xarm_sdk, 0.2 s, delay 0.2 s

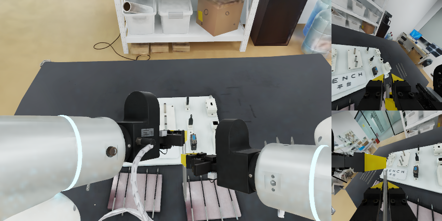R 435 -20 139, 49 65 -59, 42 -76 -49, 8. L 472 -6 174, 48 -64 -59, -41 -77 49, 14. Camera 182 24 592, 66 0 -75, -1 -100 -1
right.set_servo_cartesian([434.8, -20.4, 138.9, -139.8, -40.0, 0.2])
right.set_gripper_position(78)
left.set_servo_cartesian([471.7, -6.3, 174.0, 140.2, -39.5, -0.3])
left.set_gripper_position(137)

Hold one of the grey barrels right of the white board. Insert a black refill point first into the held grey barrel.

right.set_servo_cartesian([448.0, -58.1, 136.2, -142.2, -34.4, -6.1])
right.set_gripper_position(0)
left.set_servo_cartesian([438.5, 48.0, 154.2, 152.6, -27.7, -17.6])
left.set_gripper_position(142)
